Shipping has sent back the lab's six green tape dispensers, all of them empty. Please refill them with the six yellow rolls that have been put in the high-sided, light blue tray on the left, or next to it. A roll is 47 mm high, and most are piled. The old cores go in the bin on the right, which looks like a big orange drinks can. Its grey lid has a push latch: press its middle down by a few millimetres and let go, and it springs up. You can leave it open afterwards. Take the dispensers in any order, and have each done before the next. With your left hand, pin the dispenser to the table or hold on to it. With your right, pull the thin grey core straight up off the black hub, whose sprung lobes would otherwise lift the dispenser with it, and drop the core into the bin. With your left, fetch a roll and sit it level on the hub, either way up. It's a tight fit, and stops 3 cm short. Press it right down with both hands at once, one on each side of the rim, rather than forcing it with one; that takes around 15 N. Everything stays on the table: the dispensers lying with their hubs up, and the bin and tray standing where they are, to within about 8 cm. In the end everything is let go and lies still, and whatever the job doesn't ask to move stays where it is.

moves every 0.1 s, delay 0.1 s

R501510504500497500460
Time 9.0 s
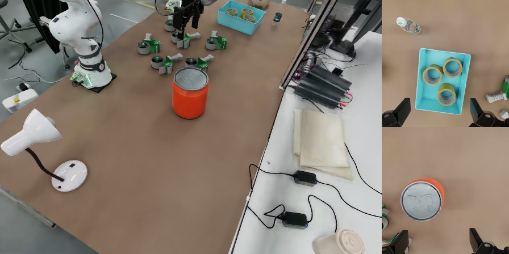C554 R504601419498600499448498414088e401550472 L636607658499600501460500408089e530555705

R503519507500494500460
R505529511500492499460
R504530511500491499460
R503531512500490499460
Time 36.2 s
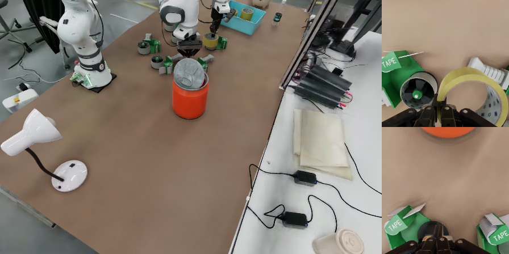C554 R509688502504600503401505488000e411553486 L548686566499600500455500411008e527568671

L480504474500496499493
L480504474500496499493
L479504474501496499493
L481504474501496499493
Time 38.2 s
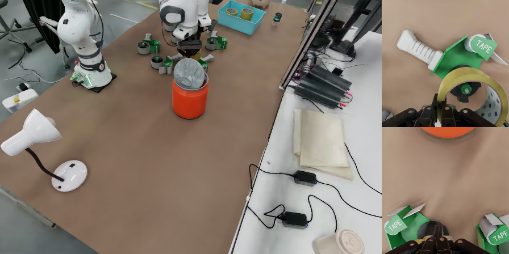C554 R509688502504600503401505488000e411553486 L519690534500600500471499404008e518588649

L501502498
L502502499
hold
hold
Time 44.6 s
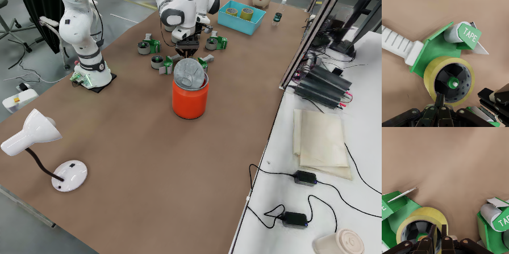C554 R504696514503600502401503490012e415555489 L512697532487591461472459413000e524580658

R469499506500503500540 L475498501497504501500
R468498508500503500540 L473498500496504502500
R468497508500504500540 L474500501496503502500
R468498507500504500540 L475501501496503502500
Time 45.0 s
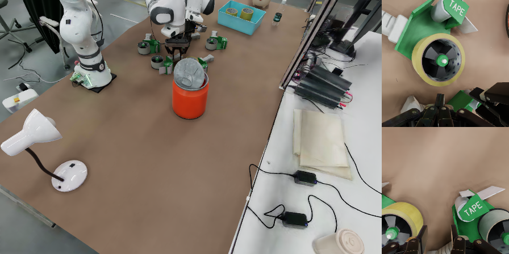C554 R490697517502600501400502495043e406551490 L501696532483589457469454417000e523579658

R468498507500503500540 L475501499496503501500
R468498508500503500533 L476501499496503501500
R470498507500503500524 L480501500497503501500
R474498506500503500515 L484501500498503501500
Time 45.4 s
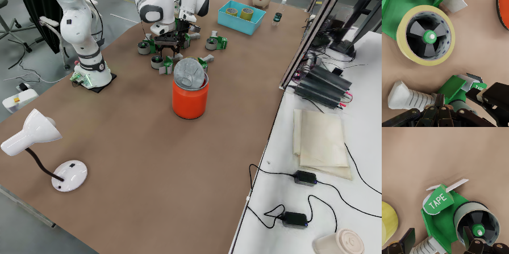C554 R476697520501600500400501500077e397549490 L490696532480586453466449421000e521579657

R486497504500502500507 L491500500
R489497504 L491501500498501500500
R488498504500501500500 L491500500
R485499504 L490501501498501500500
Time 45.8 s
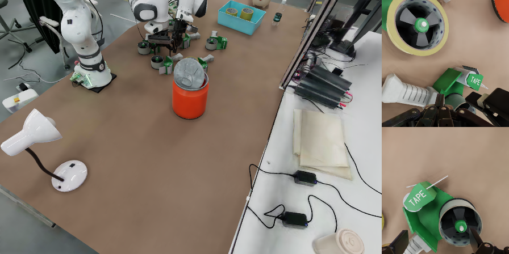C554 R469697522500600500400500502088e391548490 L485696532478585452464447423000e520580656

R489498503500501499500 L493500500
R493498502 L496501500499501500500
R494498502501501500500 L495501500
R494498503 L495501500
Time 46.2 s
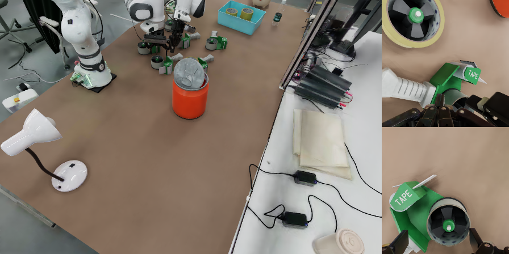C554 R464697522500600500400500504088e388548490 L482696532477584451463446424000e519580655

R494498503500501500500 L495500500499501501500
R493498502 L495500500
R494497503 L495501500
R497498501 L497501500
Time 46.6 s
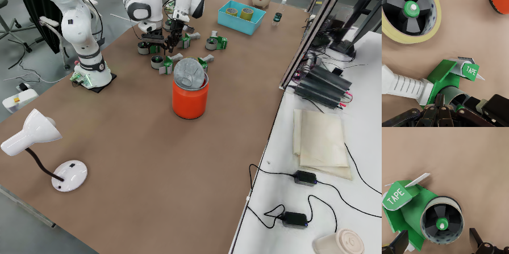C554 R461697523500600500400500505088e386547490 L480696532476583450463445425000e518580655

R500498501
R501498501
R501498501
R501498501
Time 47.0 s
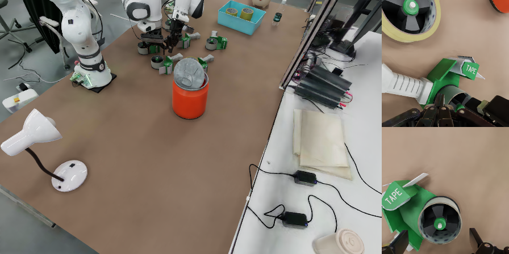C554 R460697523500600500400500505088e385547489 L480696532476583450463445425000e518580655

hold
hold
hold
hold
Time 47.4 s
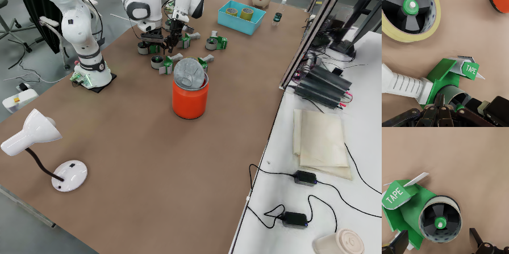C554 R461696523500600500400500505088e385547490 L480696532476583450463445425000e518581654

hold
R500506500 L500508499
R500511500 L500517497
R501520500 L500519497
R501524500 L500515498
R501524500 L500507500
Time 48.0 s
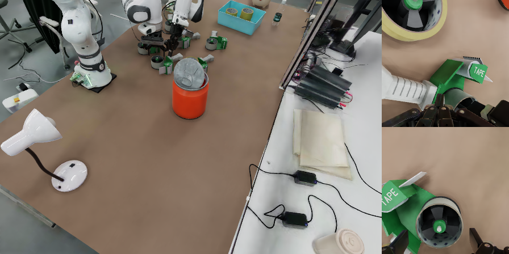C554 R460701524500600500400500505088e390548491 L479703531475583450463444425000e518584652

R501522500 L501505500
R501517500 L500503500
R501513501 L501503501
R501507501 L501502501
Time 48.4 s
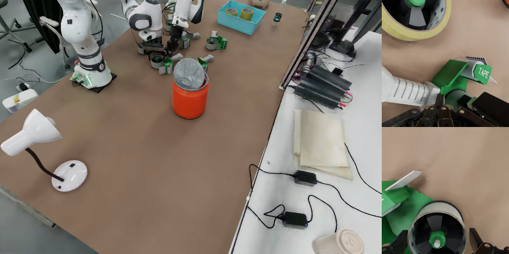C554 R460710524500600500400500505088e400550492 L479705531476583450463445425000e518586651

R501504500 L501503502
R501502499 L501503502
R501502499 L500502502
R501502500500501500469 L500502502
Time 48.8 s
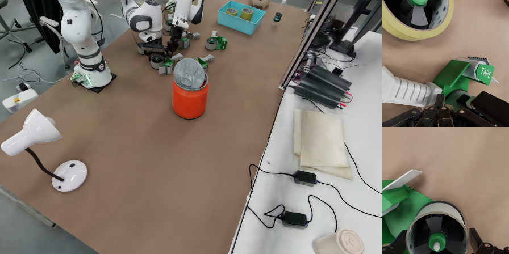C554 R460711524500600500400500505088e402551493 L479706531476583450463444425000e518586651

R501502500500501500469 L501503503
R501502500500500500472 L501504503
R500502500500500500477 L501504503
R500498500500500500477 L501504503
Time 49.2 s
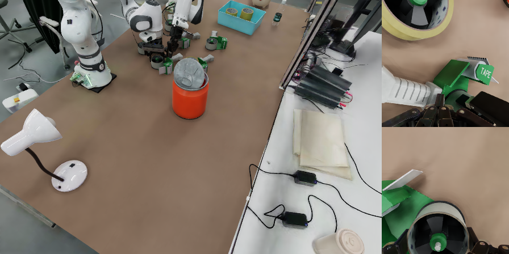C554 R461711524500600500400500505081e402551493 L479706531476583450464444426000e518586651

R500494500500500500477 L501504503
R500487500 L501504503
R500481500 L501504503
R500476500 L501505503
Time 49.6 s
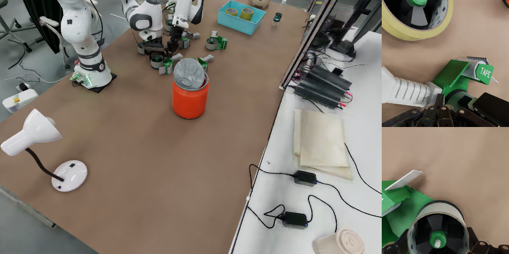C554 R461708523500600500400500505081e399550492 L479705531476583449464444426000e518586651

R500475501 L501505503
R500475501 L500503503
R499478501 L500501501
R498485500 L500500501
